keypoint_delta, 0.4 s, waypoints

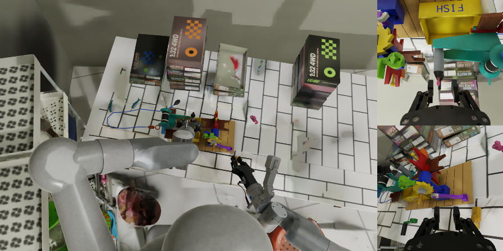R 196 1110 317, -30 43 85, 83 55 1, 22. L 23 1062 450, 12 76 64, -98 0 18, 29. Camera 1236, 1 93 38, 100 -2 0

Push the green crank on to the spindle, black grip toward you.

R473563479564504520567472515 L453579452467548408478550418
